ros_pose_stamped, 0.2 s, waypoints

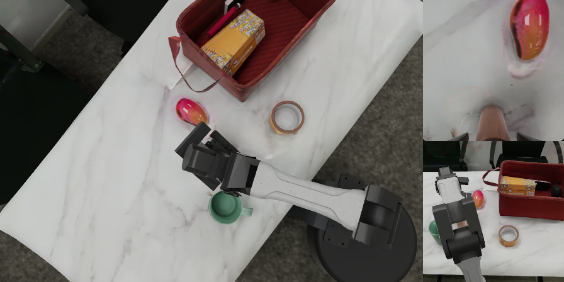R 378 -9 78, 31 -14 -94, -40 -91 1, 64. Camera 391 17 944, 3 -10 -99, -95 -31 0
pose: {position: {x: 0.3776, y: -0.0095, z: 0.0780}, orientation: {x: 0.963, y: -0.203, z: 0.170, w: 0.039}}
gripper: {position: 0.0639}

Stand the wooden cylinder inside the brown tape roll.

pose: {position: {x: 0.3773, y: -0.0084, z: 0.0791}, orientation: {x: 0.964, y: -0.203, z: 0.168, w: 0.035}}
gripper: {position: 0.0222}
